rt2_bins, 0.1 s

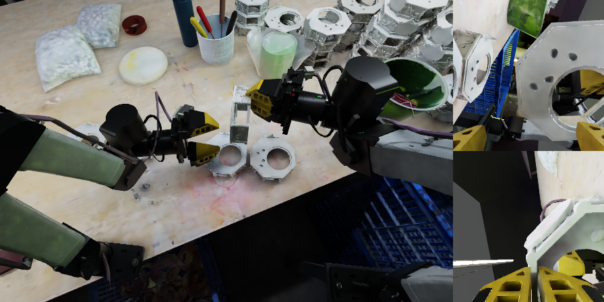R 329 -11 216, 25 96 -8, -28 0 -96, 5. L 273 65 130, 20 -98 -6, 28 0 96, 71. Camera 56 2 554, 40 7 -91, 9 -99 -3

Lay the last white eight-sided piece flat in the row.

0 128 128 128 128 128 128 254 128 128 128 128 128 128 63
